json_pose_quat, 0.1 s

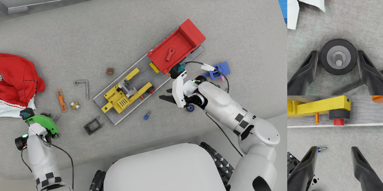R 279 -88 77, 23 60 -76, 42 -77 -48, 35. L 291 322 0, 55 7 -84, 20 -98 5, 41. Camera 204 9 1023, 9 -3 -100, -22 -97 1
{"right": {"position": [0.279, -0.088, 0.077], "rotation": [0.294, -0.923, -0.170, -0.179], "gripper": 0.035}, "left": {"position": [0.291, 0.322, 0.000], "rotation": [0.006, -0.952, -0.102, -0.287], "gripper": 0.041}}

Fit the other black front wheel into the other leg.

{"left": {"position": [0.291, 0.321, 0.000], "rotation": [0.005, -0.952, -0.101, -0.288], "gripper": 0.036}}
